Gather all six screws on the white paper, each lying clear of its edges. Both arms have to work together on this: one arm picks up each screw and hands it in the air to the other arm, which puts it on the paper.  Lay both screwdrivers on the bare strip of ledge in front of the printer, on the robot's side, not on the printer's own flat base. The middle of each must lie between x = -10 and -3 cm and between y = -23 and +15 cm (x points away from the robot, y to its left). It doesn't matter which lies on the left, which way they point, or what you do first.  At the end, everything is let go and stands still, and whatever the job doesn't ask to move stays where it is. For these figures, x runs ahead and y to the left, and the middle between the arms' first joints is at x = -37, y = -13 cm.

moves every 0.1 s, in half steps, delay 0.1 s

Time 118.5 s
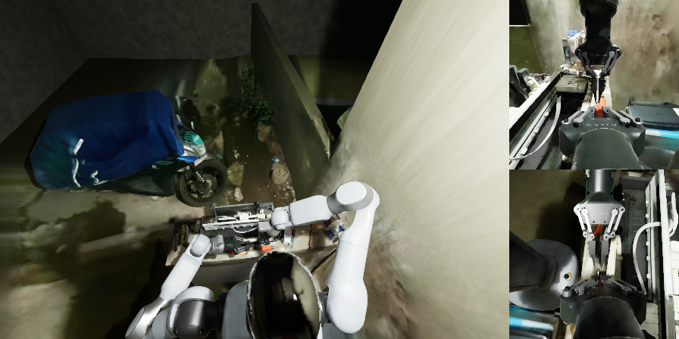C552 R508791342466594493479500598004e595654338 L506789341587545518520499402014e402752246

L505504504
L507504504
L507504504
L503502503502500501495
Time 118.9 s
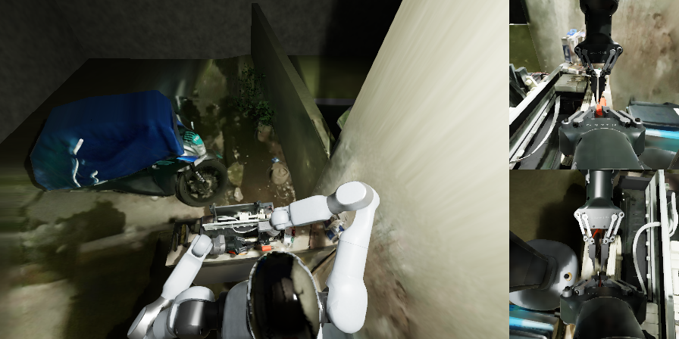C552 R508791342466594493479500598004e595654338 L508790341587545518520499402014e402753247

L501500502502500501495
L504498501500500500495
L506496502
L504496501500500500495
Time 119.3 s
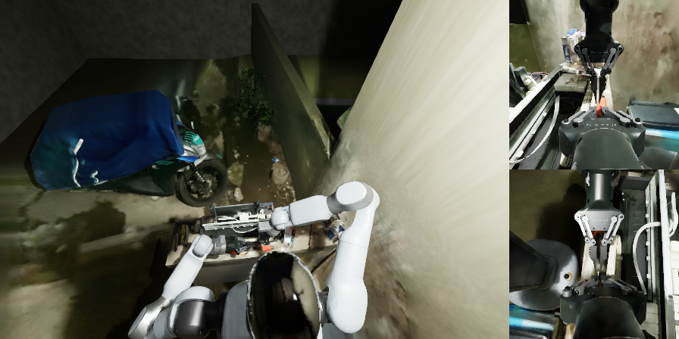C552 R508791342466594493479500598004e595654338 L508791342587546518521500402009e403753247

L502496501502500501495
L502496501
hold
hold
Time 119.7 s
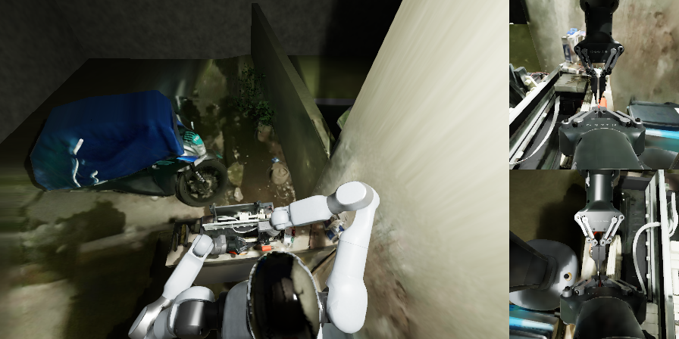C552 R508791342466594493479500598004e595654338 L509791342587546518521500402002e403754247

hold
L500496500501502498507
hold
hold
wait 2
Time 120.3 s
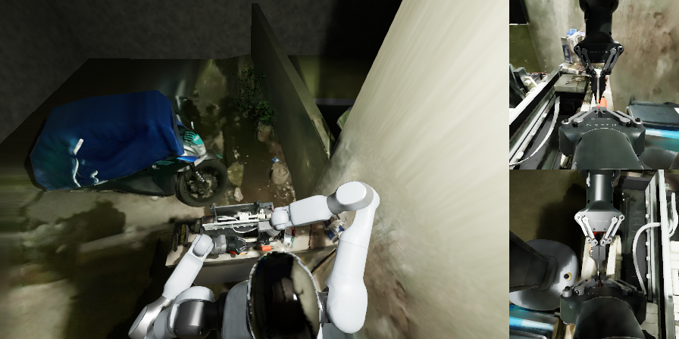C552 R508791342466594493479500598004e595654338 L509790342587546518520500402002e403754247

hold
R500502500500500500514
R500502500500500500509
R500500500500500500506
hold
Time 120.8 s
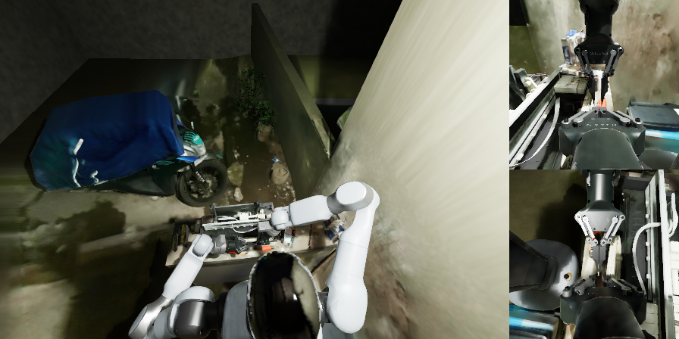C552 R508791342466594493479500598013e595654338 L509790342588545518520500402002e403754248

R500502500
hold
R510500501499502498500 L492498498
R520498502 L482492497
R542494507499508496500 L462486494500496500500
R559492512500512494500 L447484489
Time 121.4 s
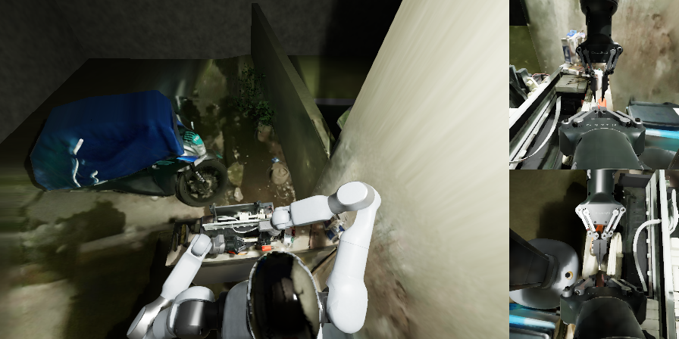C552 R511791342467594493480501598013e596653337 L506789341587545518520500402002e402752246

R569490513498514491500 L437494488501490498500
R571490512498516491500 L431502493502484499500
R571490512498516491500 L430510491501482498500
R572490510498514493500e517466469 L430508491501482496500
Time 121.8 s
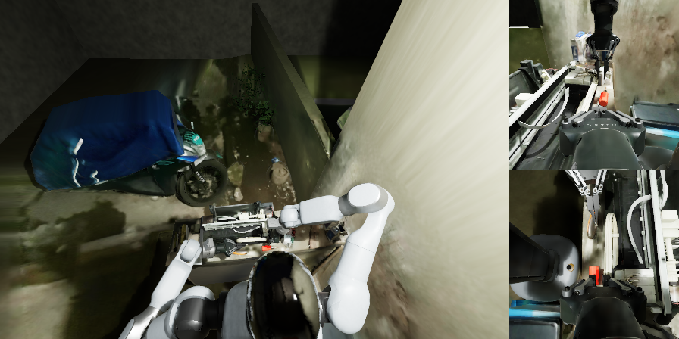C552 R524789344472596494490503599013e603649332 L493788340586544525528501404002e398746236

R571490512498514493500e511462470 L428510490501480496500
R575490515498514491500 L425514493501480498500
R571490512498514491500 L425514493501480498500
R571490512498516491500 L425512493501480496500e527488441
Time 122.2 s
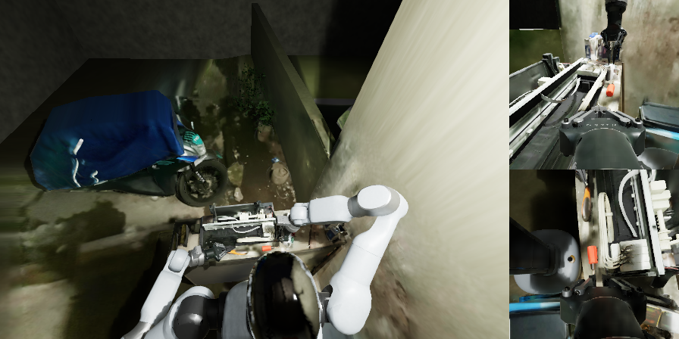C552 R538787346476597495500505600013e607643326 L479789338583542537540501408002e399740223

R573494508498516491500 L426512492501480496500e530492444
R573498506498518491500e503472476 L426514492501480496500
R572502502499520489500e496470478 L424514491501480498500
R575504500501518488500 L424514491499480498500
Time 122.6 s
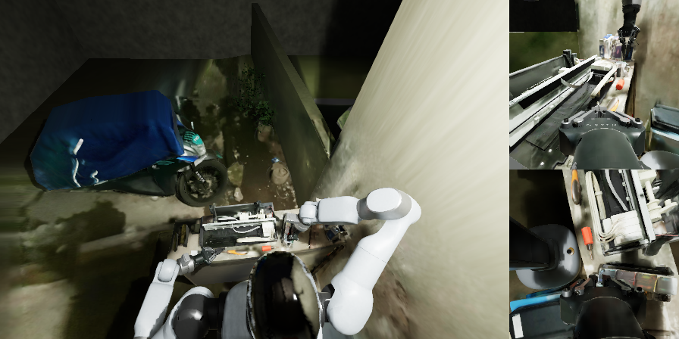C552 R553786347482598496513506599013e611639321 L465791336579539548552502414002e404737213

R574506496501520490500 L426512492499480496500
R574506496499520489500e501482482 L426514492501480496500
R573506498499520489500e489478487 L424516489501480496500
R575506500501520488500 L422514489501480496500
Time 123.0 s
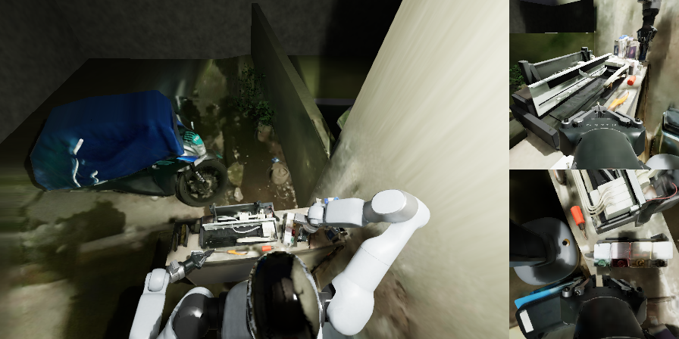C552 R567787346489599498527505596013e612636317 L451792335573536559562501422002e408735206

R569516499501518490500 L424518489499482498500
R559526496500516492500 L428520490499482498500
R550544499500514494500e491518524 L439532487501488498500e521512493
R544556498500514494500e488528536 L449546482501492498500e516518500
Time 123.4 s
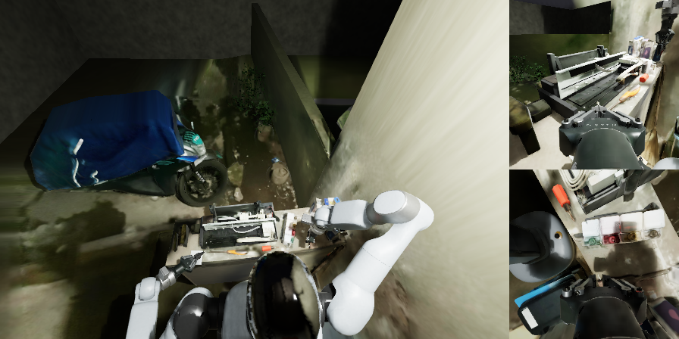C552 R579791346494600499538503592013e613636317 L437795333566534567571500429002e411735203

R544560498500510492500 L454554485
R537558496500510494500 L463558483
R521536498501506498500 L478540490
R515522500501504498500 L486526492
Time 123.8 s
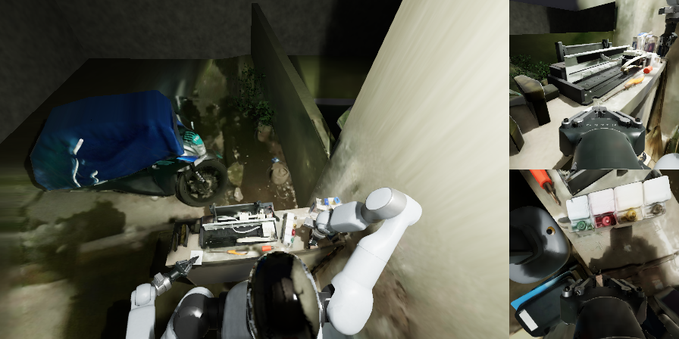C552 R587802346499600500545501589013e612642323 L429804330565533569573500431002e413738204

R513518504 L489520495
R510514501 L493516496498500499514
R506506502 L497508497498500501513
R503502503 L499504498498500501510
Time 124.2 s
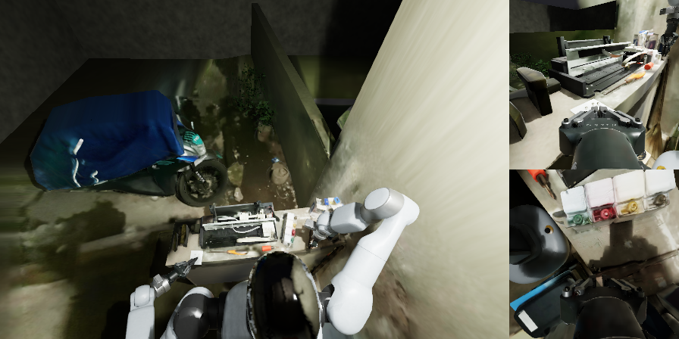C552 R588804345499600500546501589013e613645324 L428807330565534568573500431008e412739205

R503502503
hold
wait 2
L497494497
L495484496
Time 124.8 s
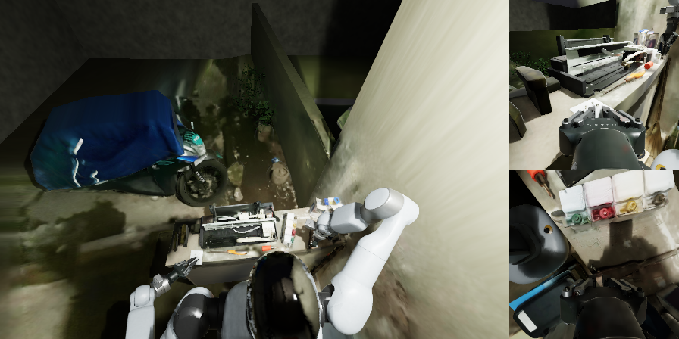C552 R589805346499600500546500589013e613645324 L427807329564535568573500431014e412738205

L493476494
L494474492
L496478493
L497482495
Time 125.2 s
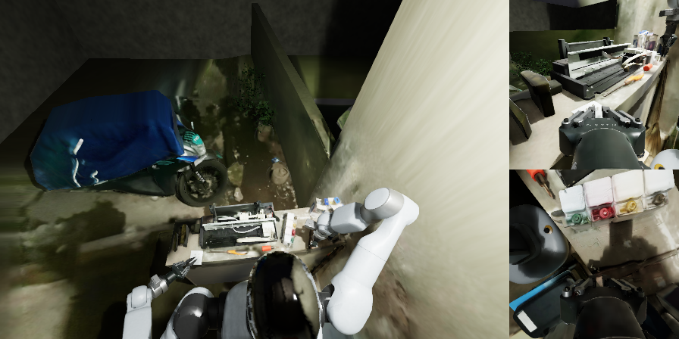C552 R589805346499600500546500589013e613645324 L426803328564535568573500432014e412736203

L497484497
L499488498
L499488498
L499488496
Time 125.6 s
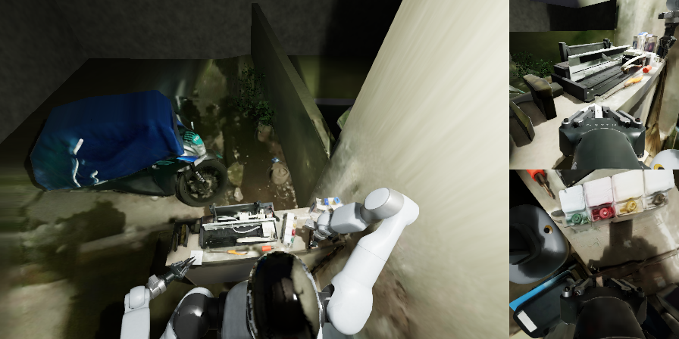C552 R589805346499600500546500589013e613645324 L425801327564535568573500431014e412735202

L497488497
L499490498
L501494498
hold
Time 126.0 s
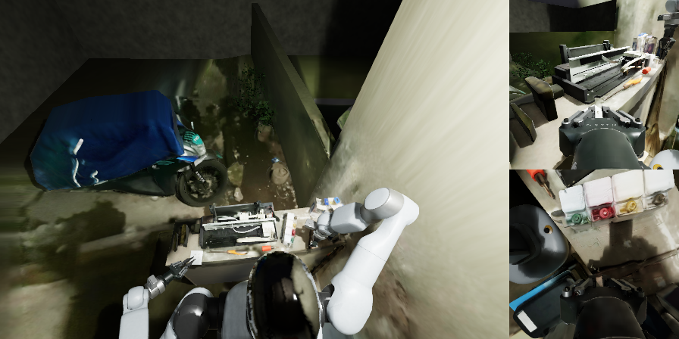C552 R589805346499600500546500589013e613645324 L425799327564535568573500431014e411734201

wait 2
R499508502500498500500
R499516502500494500500
R499514502
R498510501
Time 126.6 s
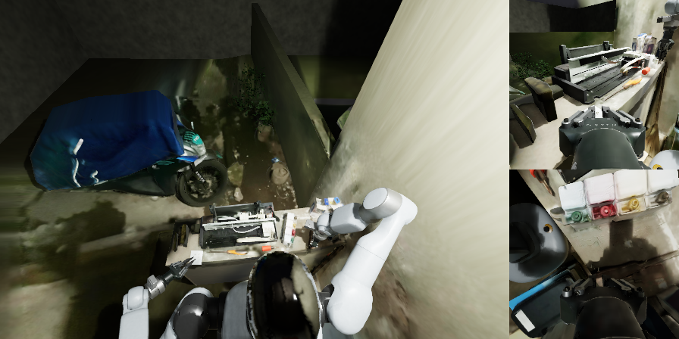C552 R589807346500600500545500590013e613646325 L425798327564535568573500431014e411734201

R498510501
R496508501
R496508501
R495508503
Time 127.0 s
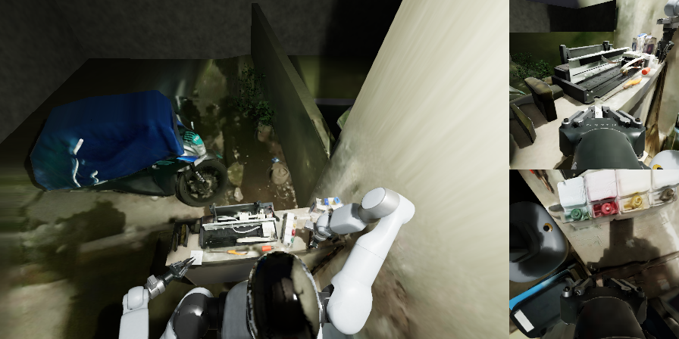C552 R589809346500600500544500590013e613648326 L425798327564535568573500431014e411734201

R495506503
R493504504
R492502506
R493500504
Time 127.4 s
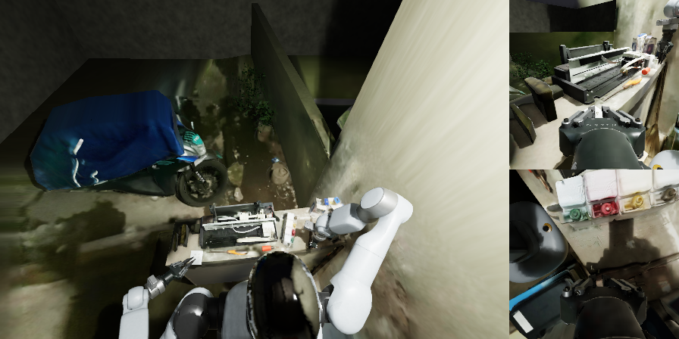C552 R589810346500600500544500590013e612649327 L425798327564535568573500431014e411734201

R493500504
R493500504
R493500502
R493500502
R493500502
R493500502
R493500502
R493500502
R493500502
R495500503
R495500503
R496500501
R496500501
R493502502500500500495
R491504502500500500495
R493504504500498500495
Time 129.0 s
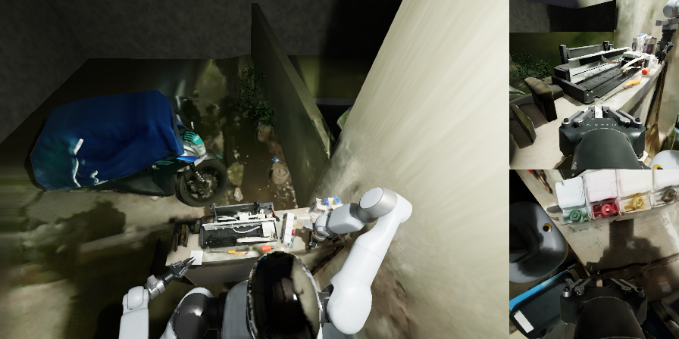C552 R589810346500600499544500590010e612649327 L425798327564535568573500431014e411734201

R494504507501498502495
R495500505501498502495
R495498503
R496500501
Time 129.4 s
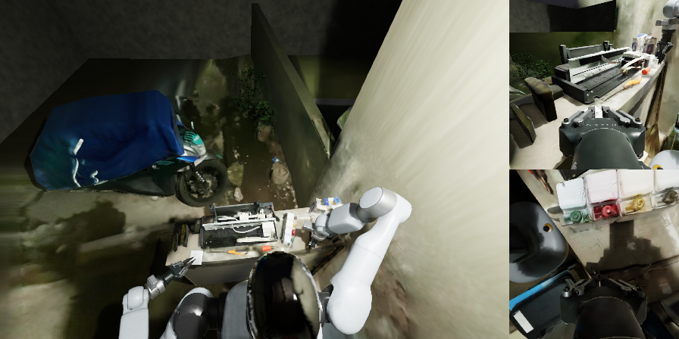C552 R588810346500600500544501590004e612649328 L425798327564535568573500431014e411734201

R498500501
R498500501500500500507
R496500501
R496500501
R496500501
R498500501
R498500501
R498500501
R496488501
R495478503
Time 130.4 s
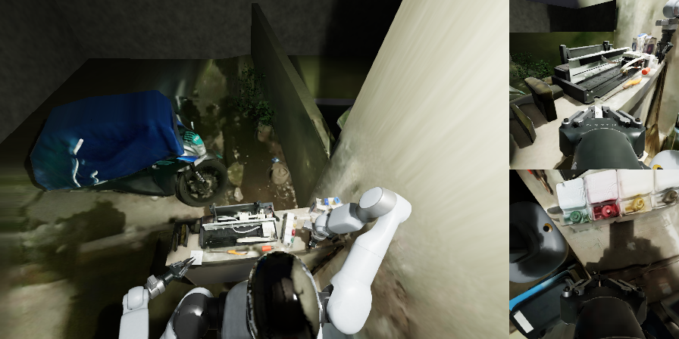C552 R588810346500600500544500590004e612649327 L425798327564535568573500431014e411734201

R485456502501496502500 L510498503500502500500
R479442500501494504500 L520494503500504500500
R471432498499492504500 L543490508499512502500
R469432500499490504500 L561486511499516504500
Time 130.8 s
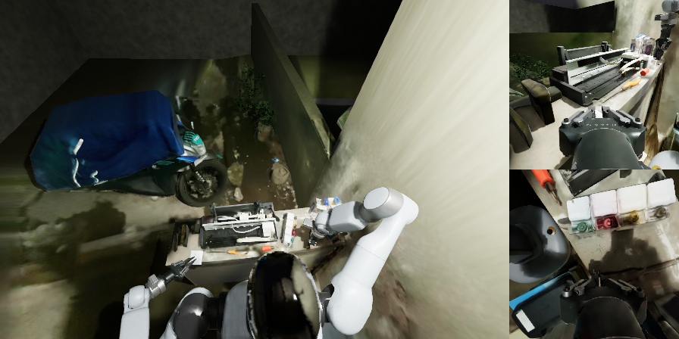C552 R585801347497600500541501591004e611642323 L428798327566535567571500430014e411734202

R464434502501488504500 L570482516499518504500
R462438502501488504500 L575482515499518502500
R448456500500486506500 L575480515499518502500
R437472503500482508500 L573480514499520504500
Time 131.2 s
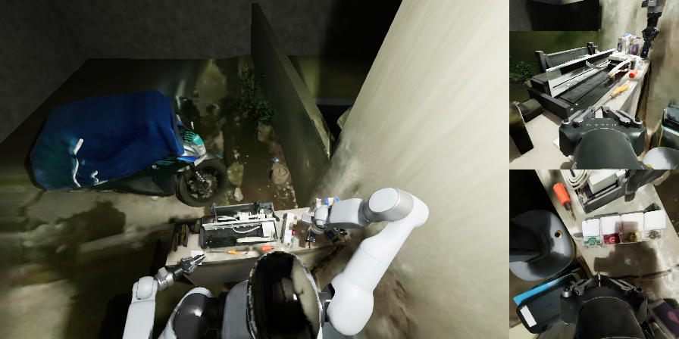C552 R577789347494600499534503594004e609634318 L441795329572537558563500422014e408733204

R429484501499480510500e470490510 L572480516501520504500
R427490502501480511500 L572480516501518504500e483514531
R427494500501480511500 L573482512499518504500
R426494498499480512500 L573480514499520504500
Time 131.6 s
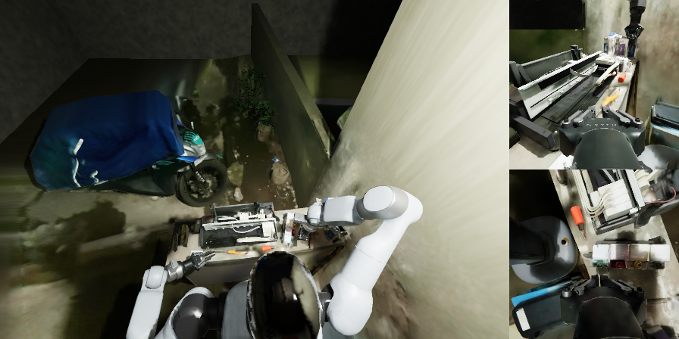C552 R563786347487599498521504598004e604632319 L455791332578539548552501415014e404735210

R425494500499480510500 L573482514499520504500
R427494502501480511500 L573482514499518504500
R424500495501482511500 L573482512499518502500
R427506492502484509500 L573480512499518502500
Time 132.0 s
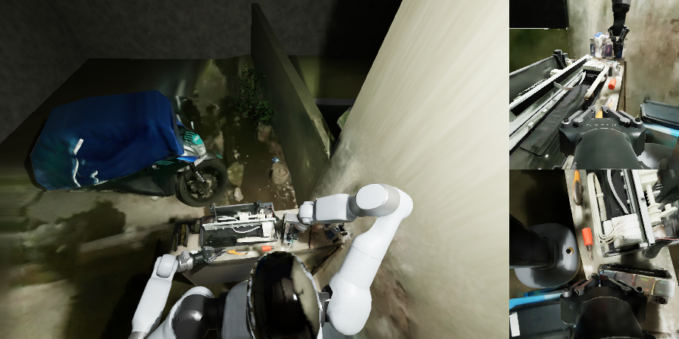C552 R548785347480598496507505600004e600634323 L470788334583542537541500409014e399737219

R427508488502484509500 L571482514499518504500
R427508488502486507500 L571482514501518504500
R427510488502486507500 L569484513501518504500
R427510486502484509500e490532528 L570484511499518504500
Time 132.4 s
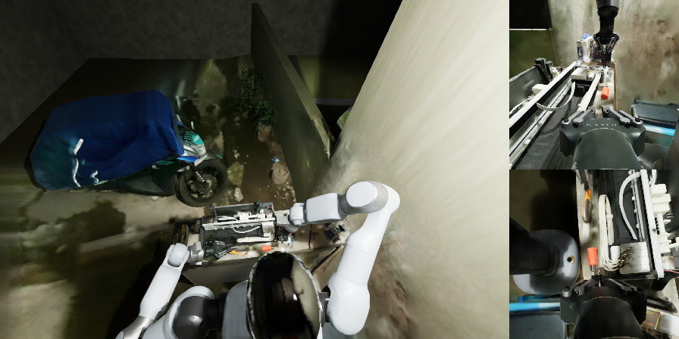C552 R536787346475597496498504600004e595636327 L482784337586543528531500405014e396740229

R429510486502486509500e498538529 L567496513499514504500e510536561
R432508489502488509500 L561506511499510502500e520538547
R455506491501492504500 L542508507
R464504494501494502500 L529514508
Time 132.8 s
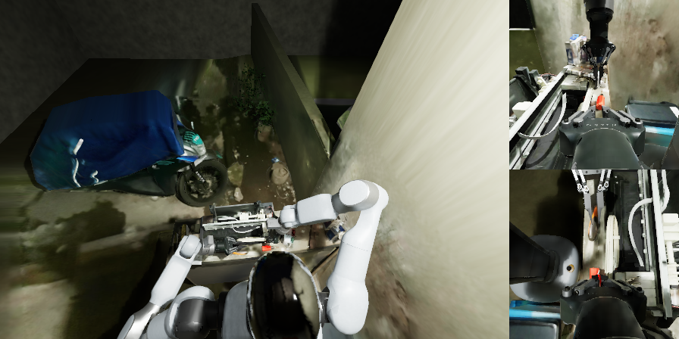C552 R520789343470595494487502599004e593643333 L497783339587545518521500402014e398747241

R466504495501494502500e508528515 L526520509
R466504495501492504500e517534515 L526518505
R473504494499496504500 L519514507
R480502497499496502500 L515512506
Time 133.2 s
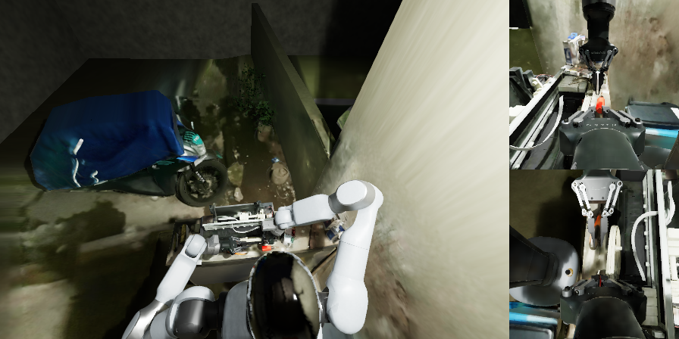C552 R514790342468594493483501598004e593647336 L502786340587545518520500402014e400750244

R487500496 L509510505
R488500497e517520505 L505510504
R488500497499498502500e521524506 L505508505
R487500496 L507508504
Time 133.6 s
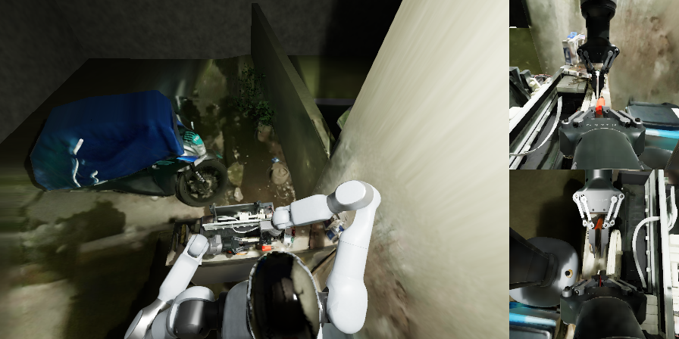C552 R511790342468594493481501598004e593650337 L504787340588545518520500402014e401752245

R490500499501498502500 L507508504
R488500499 L507508504
R490502497 L505508505
R495500496e508512502 L501506504
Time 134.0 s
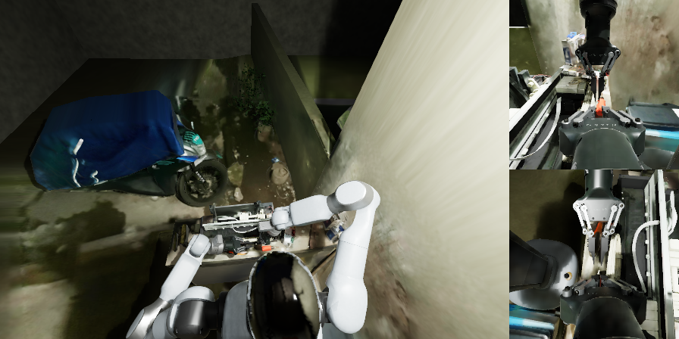C552 R509790342466594493480500598004e594652338 L506787341588545518520500402014e402753245

Re512512501 L499504504
L498504501
L498504501
L499504502
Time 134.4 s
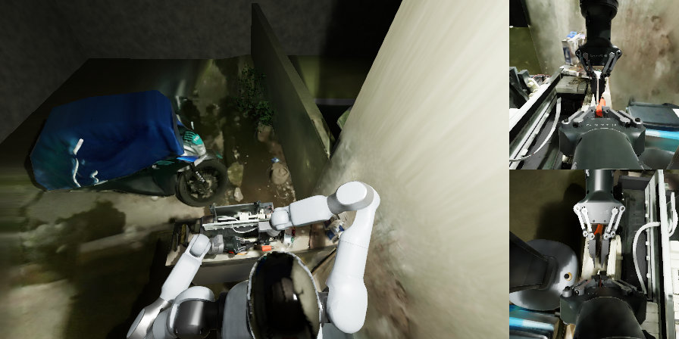C552 R509791341466594493480500598004e595653338 L506788341588545518520500402014e402753246

L499504502
L498504501
L498504501
L499504502
L499504502
L498504501
L498504501
L498504501
L503506503
L505508504
L505506504
L505508504
L507508504
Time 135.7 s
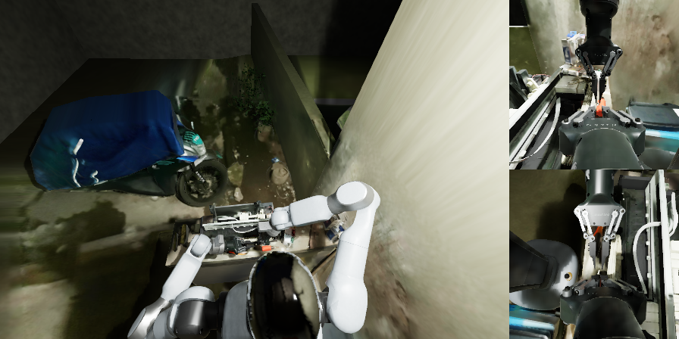C552 R509791341466594493480500598004e595653338 L507788341587545518520500402014e403753246

L505506504
L501504504500500500495
L501504502499500502495
L503502503499500502495
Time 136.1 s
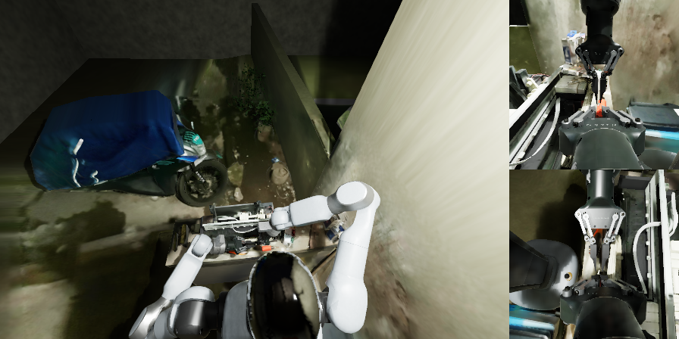C552 R509791341466594493480500598004e595653338 L508789342587545518520500402011e404754247

L506500502
L504498501502500501495
L502500501502500501495
hold
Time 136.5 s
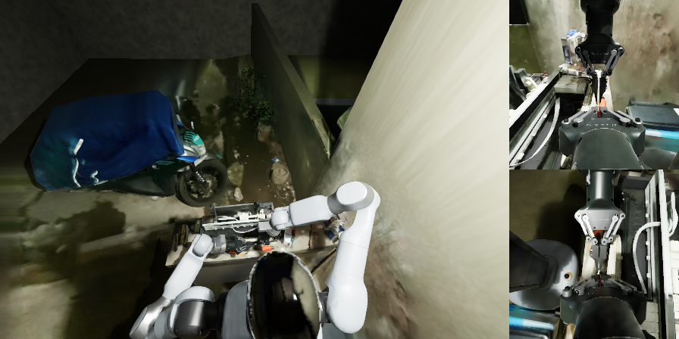C552 R509790341466594493480500598004e595653338 L508789342587546518520500402004e404754247

hold
hold
hold
L499500502500500500507
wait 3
R500500500500498500514
R500500500500498500509
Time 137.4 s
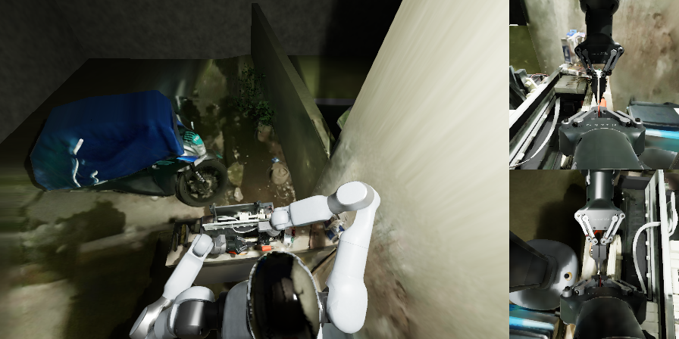C552 R509790341466594493480500598005e595653338 L508789342587546518520500402003e404754247

R500500500500500500506
hold
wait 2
R513500504 L487492496
R527498506501500498500 L475486493
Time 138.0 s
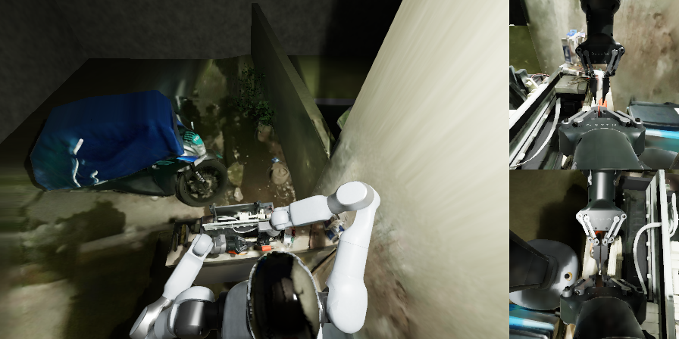C552 R509790341466594493479500598013e595653338 L508789342587546518520500402003e403754247

R552494508500502494500 L453484491502496501500
R567490513500502492500 L439486489502494499500
R575488515502502492500 L429496488501488498500
R575488515502502492500 L428504490501484498500
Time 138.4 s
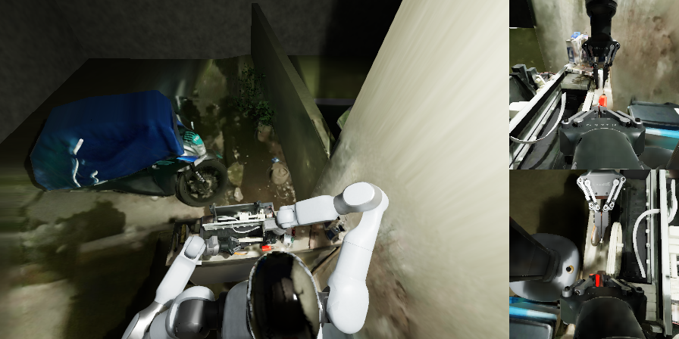C552 R517789342469595493480501598013e599650335 L500787341587545520523500403003e400750242

R574488510502502492500 L428510490502482499500
R573490512502502492500 L427508492502482499500
R574490510500502492500 L428508490501484496500
R573488512500502492500 L427510492501482496500e518484443
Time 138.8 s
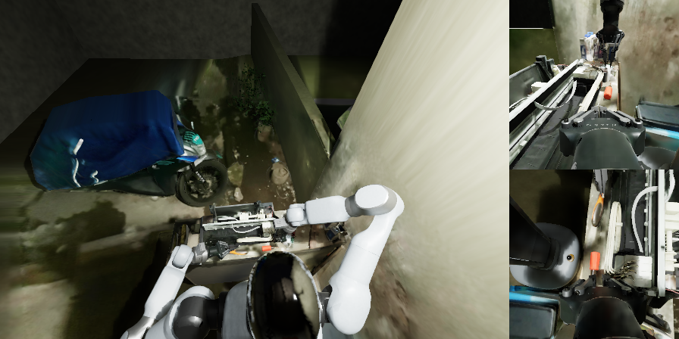C552 R532787345474596494480500598013e606645329 L486788339585543531534501406003e398743229

R573490512502502492500 L424514491501482498500e523488442
R573492512502502492500 L426512492501482498500
R574496504502502492500e512476472 L425510493501482498500
R574500502503504490500e509476474 L426510490501482498500
